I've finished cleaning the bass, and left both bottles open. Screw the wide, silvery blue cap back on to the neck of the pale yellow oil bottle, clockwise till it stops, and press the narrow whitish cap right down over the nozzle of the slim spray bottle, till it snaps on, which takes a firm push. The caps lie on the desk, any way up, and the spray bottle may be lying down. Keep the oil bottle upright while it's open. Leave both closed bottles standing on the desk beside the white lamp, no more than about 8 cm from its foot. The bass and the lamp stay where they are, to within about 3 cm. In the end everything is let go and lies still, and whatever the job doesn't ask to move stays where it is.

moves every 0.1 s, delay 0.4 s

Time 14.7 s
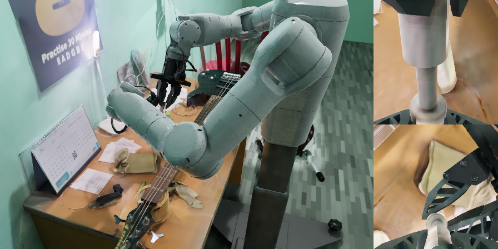C534 R479649492473589464412462471018e558598562 L473667490527575561580518442015e503611388

R497509498
R497509498
R497509498
R497509498
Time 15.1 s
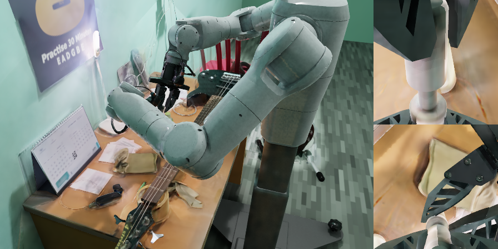C534 R478652491473589464412462471018e557598562 L473667490527575561580518442015e503611388

R497510498
R497510498
R498510499 L501499501
R498510500 L502497503
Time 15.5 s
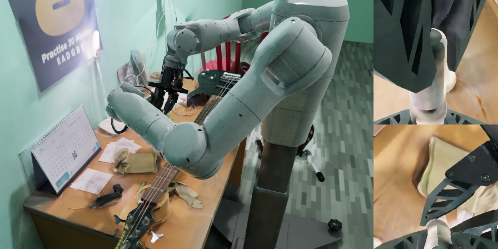C534 R477655490473589464412462471018e556599561 L473667490527575561580518442015e503611388

R498510501 L503496503
R498510501 L503496504
R498511501 L503495505
R500500500500500500490 L504494505
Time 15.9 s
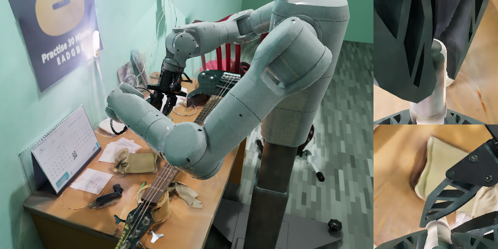C534 R475658489473589464412462471018e556600559 L472668489526576560580518443015e503611388

R500500500 L505493506
L505493507
R499502500 L504493506
R499502500 L504494506
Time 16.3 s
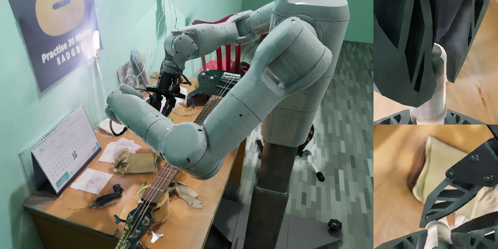C534 R475659488473589463412462471018e555601559 L471669489526576559580517443015e503611388

R503494504 L504494506
R508487508501502500490 L504493506
R505489506 L502495504
R501495501
L498503497
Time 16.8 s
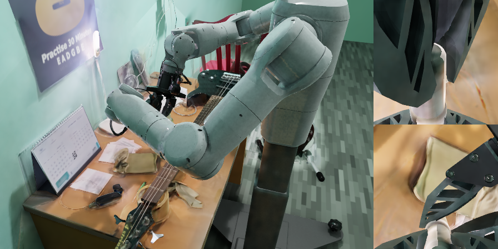C534 R475659488473589463412462471018e555601559 L472669489526576560580517443015e503611388

L498503497
L498503498
L498503498
L498503498
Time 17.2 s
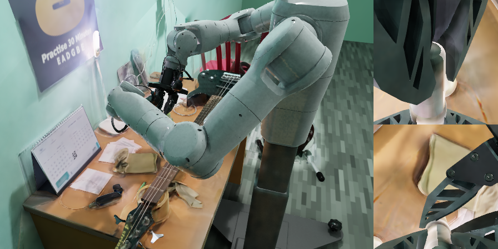C534 R477656491473590465412462472018e557599561 L473666491528574561579518442015e503611388

L498503497
L499503497
R500499499500499500519 L499503497
R500500499500499500519 L499503497
R500500500500500501514 L499503498
hold
R500502502
R500502501
hold
R502491504500500500540
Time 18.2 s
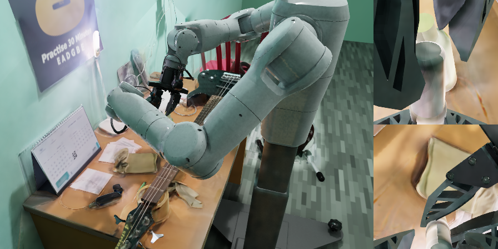C534 R477655490473589464412462471036e557599561 L473667490527575561580518442015e503611388

R504480507500500500540
R504466510500500500527
R506459511500500501508
R505455513
R506456513
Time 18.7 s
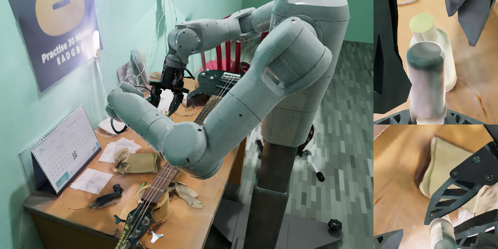C534 R478655491473589464412462471052e557599561 L473667490527575561580518442015e503611388

R502473508
R499490503e500490504
Re499493502
hold
